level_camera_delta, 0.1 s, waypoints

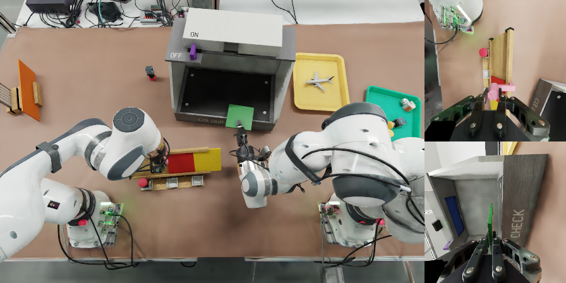R 100 928 421, -18 0 98, 1 100 0, 7. L -189 835 238, 1 100 0, -9 1 100, 26. Camera 1042, -1 94 35, 100 1 0

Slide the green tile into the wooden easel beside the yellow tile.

R513442488497512500493 L501511500501500501474
